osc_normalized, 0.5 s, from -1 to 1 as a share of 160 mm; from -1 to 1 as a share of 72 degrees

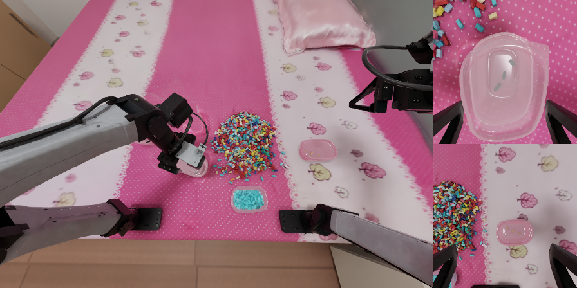R 269 -352 307, 45 0 -89, -1 -100 0, 97. L 196 126 94, -10 -20 -97, -93 37 2, 88. Camera 54 14 552, 40 1 -92, 1 -100 0

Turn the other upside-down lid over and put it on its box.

[0.000, 0.000, 0.000, 0.000, 0.000, 0.000, -1.00, -0.002, 0.002, 0.001, -0.002, -0.002, 0.000, -0.70]
